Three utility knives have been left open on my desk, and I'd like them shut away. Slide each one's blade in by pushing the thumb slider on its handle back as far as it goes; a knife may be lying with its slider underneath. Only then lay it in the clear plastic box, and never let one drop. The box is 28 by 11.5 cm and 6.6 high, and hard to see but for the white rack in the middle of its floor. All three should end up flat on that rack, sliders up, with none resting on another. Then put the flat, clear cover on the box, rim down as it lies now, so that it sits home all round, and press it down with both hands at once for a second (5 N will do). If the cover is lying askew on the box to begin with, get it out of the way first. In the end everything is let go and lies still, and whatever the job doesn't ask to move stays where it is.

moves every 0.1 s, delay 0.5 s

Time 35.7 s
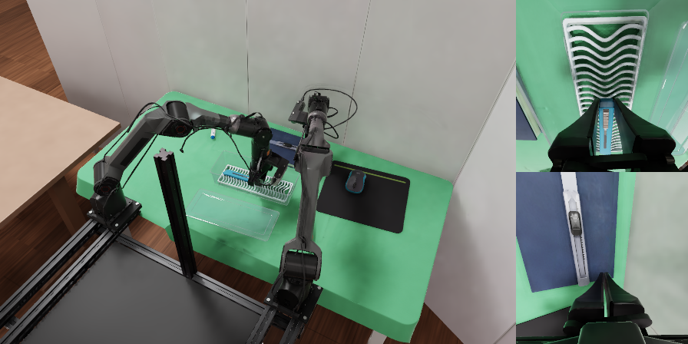C546 R549751531505594534540467586000 L501760487500600499462499407023

R497527501
R497520501
R498513500
R498508500
R498506500
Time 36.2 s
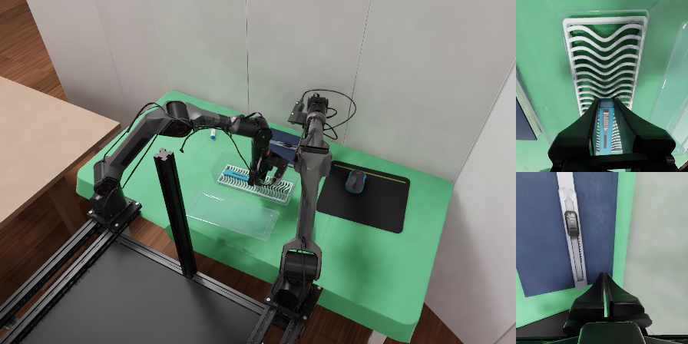C546 R549753532506594535539466585000 L501760487500600499462499407023

R495506493498499500500
R492506486496499500500
R490505481494499501500
R488506478493499501500
R491506484495500501500
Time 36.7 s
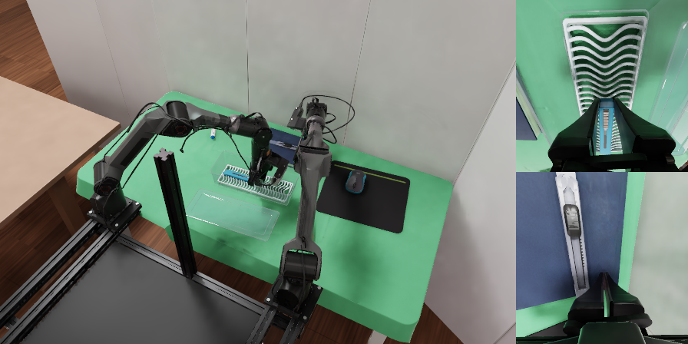C546 R548757532506594535539466585000 L501760487500600499462499407023

R494505490496500501500
R496504495
R497504496
R497496497
R498487499
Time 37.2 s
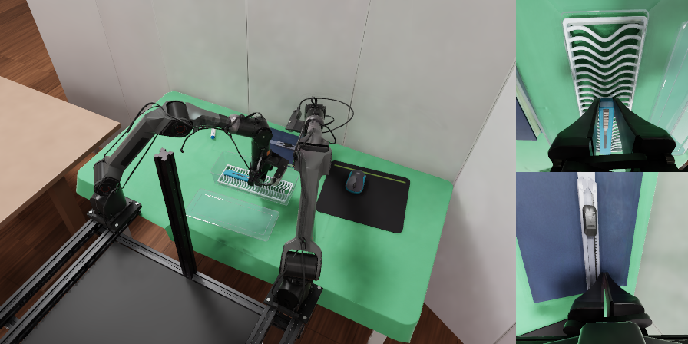C546 R546758527505595530538470588000 L501760487500600499462499407023

R499478502
R500474505
R500475494499504505540
R501479482497508511540
R502480473496512515533
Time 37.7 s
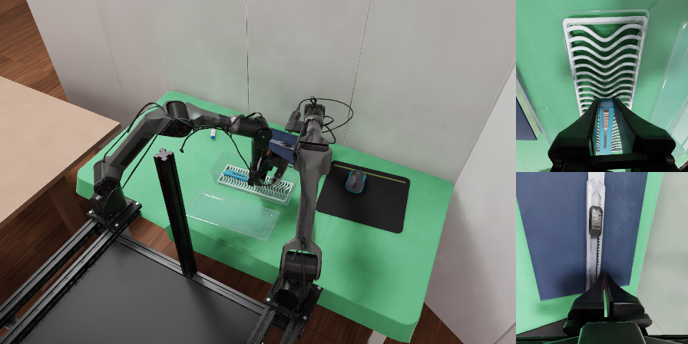C546 R546757526505596529538471588000 L501760487500600499462499407023

R505478471496515517513
R505483480498511512500
R502489490499506507500
R500495496500503503500
R498498498
